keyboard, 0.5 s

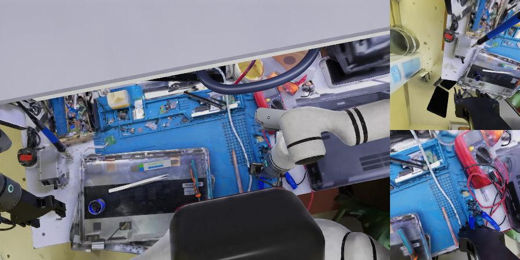R 177 834 14, 0 99 -16, 99 -2 -10, 20. L -314 694 -76, 13 92 -36, 93 1 37, 53. Camera 850, 0 99 16, 100 0 0

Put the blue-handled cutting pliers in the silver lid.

R> r18 x20
